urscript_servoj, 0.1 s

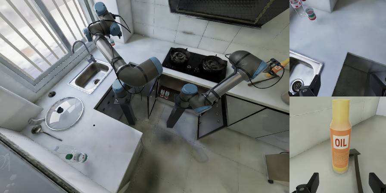R joints -148 -144 -77 13 82 5, 350 -1175 125, 34 -83 -44, -93 -38 0, 87. L joints -46 -53 -110 -85 73 40, 369 366 419, 49 2 -87, 1 -100 -2, 87. Camera -562 7 977, 52 7 -85, 8 -100 -3
servoj([-2.5747, -2.5061, -1.3418, 0.2216, 1.4228, 0.0825]) # right
rq_move(3) # right
servoj([-0.7962, -0.9222, -1.9252, -1.4780, 1.2685, 0.6954]) # left
rq_move(1) # left

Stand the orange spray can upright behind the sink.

servoj([-2.5726, -2.5225, -1.3018, 0.2145, 1.4234, 0.0825]) # right
rq_move(1) # right
